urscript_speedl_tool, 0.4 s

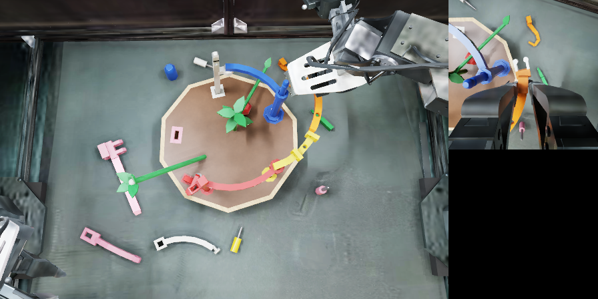R 144 523 229, -10 96 26, 96 2 29, 10. L -243 506 -80, 46 87 -19, 36 1 93, 24. Camera 718, -1 98 22, 100 1 0

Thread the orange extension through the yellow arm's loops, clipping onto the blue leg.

speedl(in_tool([0.004, 0.007, -0.005, -0.03, 0.02, 0.11]), a=5) # right
rq_move(255) # right
speedl(in_tool([0.000, 0.000, 0.000, 0.00, 0.00, 0.00]), a=5) # left
rq_move(157) # left
